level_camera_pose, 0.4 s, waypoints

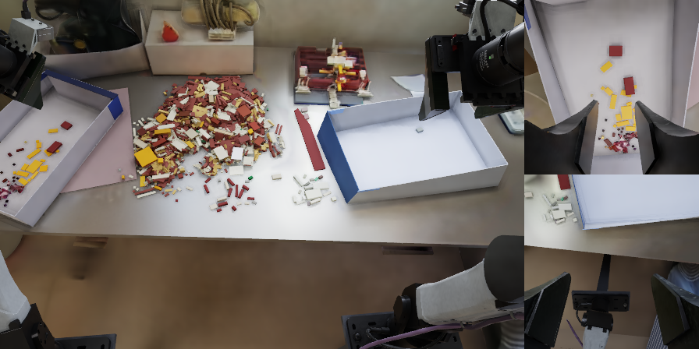R 314 416 381, -5 89 46, 100 1 9, 87. L -452 597 538, 21 90 37, 87 0 -49, 38. Camera 730, 4 85 52, 100 -5 0
R579604345495589546600501509087 L387649385521590537587500451038

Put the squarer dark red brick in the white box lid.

L387650385521591536587499451038
